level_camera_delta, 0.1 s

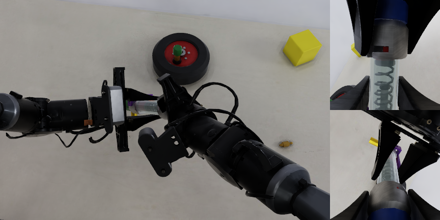R 9 545 303, -35 70 62, -45 -71 54, 44. L -20 581 329, 94 27 23, 4 57 -82, 30. Camera 722, 0 87 49, 100 0 0

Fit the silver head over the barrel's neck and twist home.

R498503499496505505456 L502497499503502500470
